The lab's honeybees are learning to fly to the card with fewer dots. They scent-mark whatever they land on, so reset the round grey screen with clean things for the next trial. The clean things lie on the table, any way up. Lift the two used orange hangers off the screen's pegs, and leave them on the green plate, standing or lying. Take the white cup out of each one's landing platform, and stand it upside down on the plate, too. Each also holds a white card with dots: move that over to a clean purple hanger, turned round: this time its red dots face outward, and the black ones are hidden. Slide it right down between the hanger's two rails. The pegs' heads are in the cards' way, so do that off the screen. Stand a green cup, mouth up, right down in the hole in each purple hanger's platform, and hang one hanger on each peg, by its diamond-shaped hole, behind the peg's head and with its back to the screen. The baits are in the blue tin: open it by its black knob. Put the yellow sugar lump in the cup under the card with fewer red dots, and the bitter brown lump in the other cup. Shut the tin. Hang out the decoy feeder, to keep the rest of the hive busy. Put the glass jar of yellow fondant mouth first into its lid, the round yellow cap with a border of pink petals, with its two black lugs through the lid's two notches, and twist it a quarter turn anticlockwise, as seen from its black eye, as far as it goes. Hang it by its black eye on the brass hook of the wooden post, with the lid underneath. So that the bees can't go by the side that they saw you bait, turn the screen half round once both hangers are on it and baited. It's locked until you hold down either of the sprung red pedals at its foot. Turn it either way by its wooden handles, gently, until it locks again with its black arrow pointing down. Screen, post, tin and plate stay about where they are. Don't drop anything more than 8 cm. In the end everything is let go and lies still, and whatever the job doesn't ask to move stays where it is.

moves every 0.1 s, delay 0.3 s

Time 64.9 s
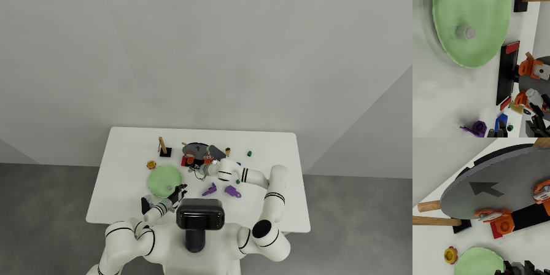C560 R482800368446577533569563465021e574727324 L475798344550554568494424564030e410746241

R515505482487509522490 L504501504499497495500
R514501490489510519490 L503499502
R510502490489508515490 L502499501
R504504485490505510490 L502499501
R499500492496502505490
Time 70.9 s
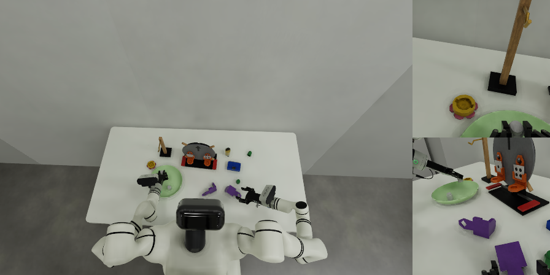C560 R546818342424553539549507587055e593745268 L436819373499557582600497504021e409754265

R498501501 L500509499e497500506
L500507499e492498508
L498505501
L498503501
hold
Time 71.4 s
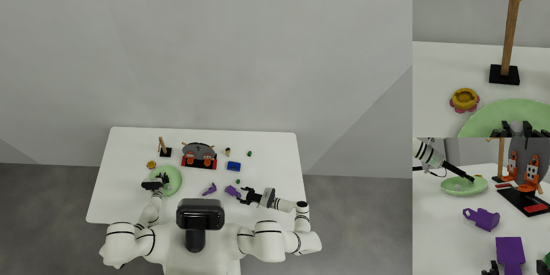C560 R545820343422551537543501590055e591747274 L437825373498557582600499503021e414756264

hold
hold
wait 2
R500499502501501499500 L500500500500500500535
R500498503 L500500500500500500535
L500499498500500500525e492497503
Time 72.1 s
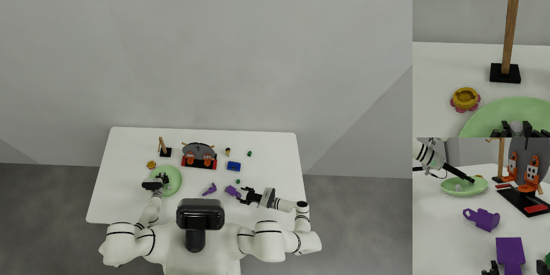C560 R545820343422551537543501590055e591747273 L436826373498557582600500503021e413756265

L500498496500500500507e490496503
L499491488
L499485480
L507480490495501500500
L514476505491502500500
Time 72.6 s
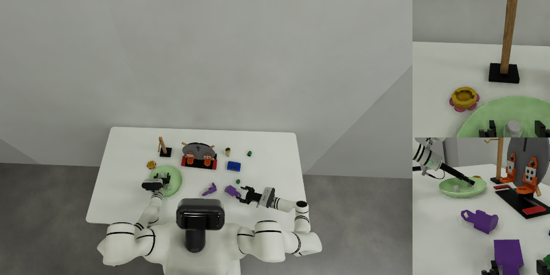C560 R545820343423551538544500590055e591747273 L437824371498556583600500503055e410754267

L530468519490504499500
L536468521489505500500
L542468522489505500500
L544470521489505500500
L548472520489505499500
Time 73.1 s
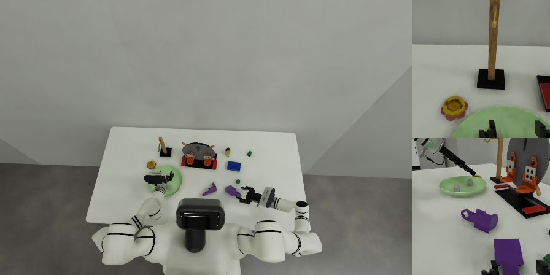C560 R545820343423551538544500590055e591747273 L447812374501568573600501498055e408751279

L548474520489505500500
L543482514490504500500
L539487510492504500500e526478541
L524498502494503500500e514483526
L512503500497502501500
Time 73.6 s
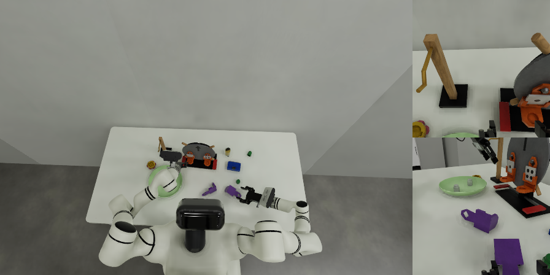C560 R545820343423551538544500590055e591747273 L468799383505581559600500491055e419747306

L502506498
L503502498
hold
hold
hold
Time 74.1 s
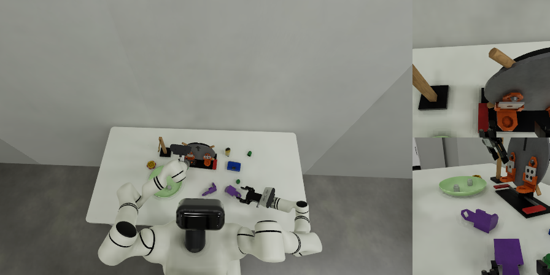C560 R545820343423551538544500590055e591747273 L475799383506584554599500488055e425742315

hold
R495504503 L500505504
R490507505 L500510508
R482510507 L501516513
R477513508 L503519516e503492508
R479512507 L502517514e502491510
R483509506 L500512513
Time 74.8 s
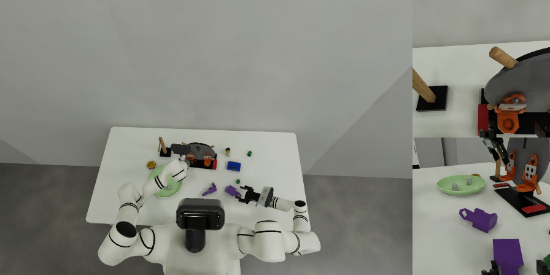C560 R542822345423551539545499590055e589748274 L476803386506584553599500488055e426741315

R489505504 L499508508
R492503502 L501505504
R495502500 L501502502
R497501500 Le499495504
R498501499 Le498495504
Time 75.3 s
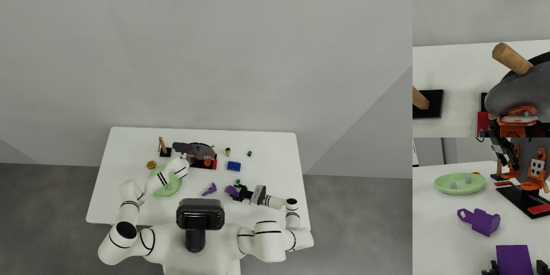C560 R536826348423551539544499590055e586751277 L476809391506584554599500488055e427739318

R498500499 L499499502
R498500499
R498500499
R498500499
hold
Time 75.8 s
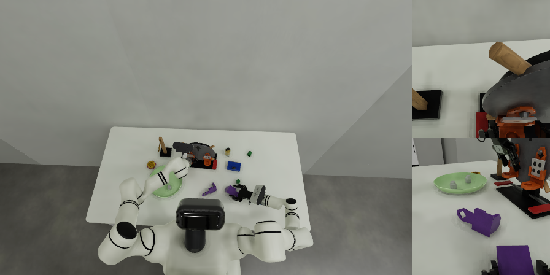C560 R536826348423551538544499590055e585751277 L477809391506584553599500488055e427738319

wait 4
R500500500501500500460 L500500499499500500460
R500500500501500500460 L500500500499500500460
R500500501500500501460 L499500500500500500460
R501500501500500500460 L499500500500500500460
R500500501500500500460 L499500500500500500460
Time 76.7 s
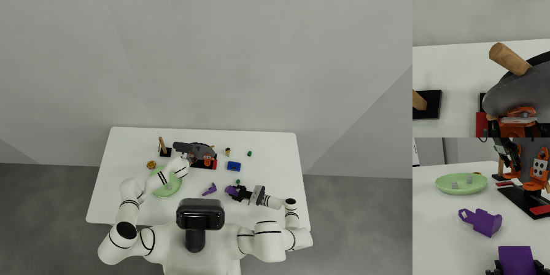C560 R535826348423551538544499590045e585751277 L477809391507585553599500488046e427738319

R500496500 L500497500
R501493500 L500495500
R502488500 L500496499
R502485499 L501498498
R505486498498500490490 L500499495e495496502
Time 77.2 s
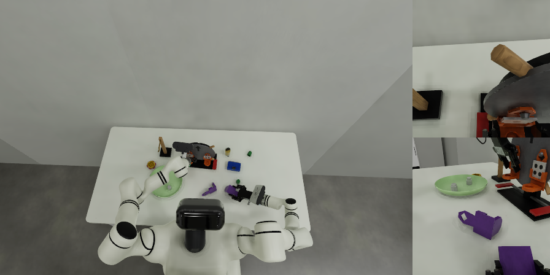C560 R535824348422550538544500590046e586750276 L476809391506585553599500488046e427738319

R509489497496501481490 L499500492e493496502
R514492497498500481490 L498500492
R516497497499499483490 L499500492
R515498498498499484490 L498501492
R513496498498499484490 L499501493
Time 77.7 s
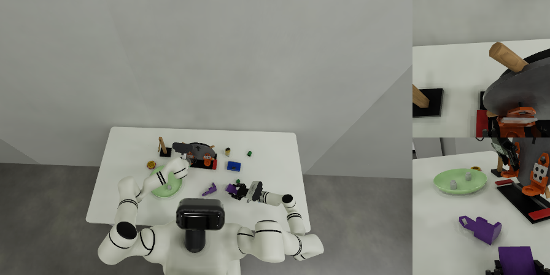C560 R536818347433565536545497589046e593744270 L477808389507584553599500488046e425737319

R514496499498499484490 L498501490
R513497499498498485490 L498501488
R514498499498497485490 L498501487e493499499
R512498498498497484490 L498500487e492498500
R516498497496497479490 L492490484499509501490
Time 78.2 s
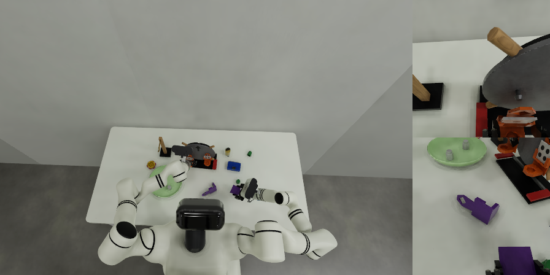C560 R541817345452582531544492589046e601736274 L476808384507584553599500488046e422737318

R520498496495497473490 L487481480499518501490
R522497498495495471490 L471482479500523501490
R519497498495494471490e479499559 L462486477499526500490
R518497498494494472490 L452497479498526501490
R517497500494494472490 L451503483499526501490
